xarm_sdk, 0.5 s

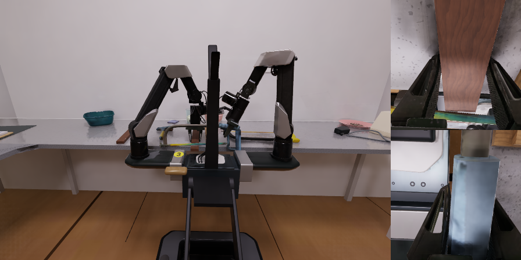R 91 -84 85, -2 42 -91, 100 1 -1, 25. L 178 74 17, -8 -1 -100, 1 -100 0, 42. Camera -787 40 389, 95 3 -31, 4 -100 0
right.set_servo_cartesian([91.1, -83.9, 84.5, -179.1, -24.9, 89.9])
right.set_gripper_position(237)
left.set_servo_cartesian([177.8, 74.3, 16.8, 179.7, 4.3, 0.7])
left.set_gripper_position(401)

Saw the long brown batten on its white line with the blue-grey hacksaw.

right.set_servo_cartesian([89.9, -6.3, 82.2, -179.3, -25.8, 90.7])
right.set_gripper_position(0)
left.set_servo_cartesian([177.8, 74.3, 16.7, 179.7, 4.3, 0.6])
left.set_gripper_position(0)
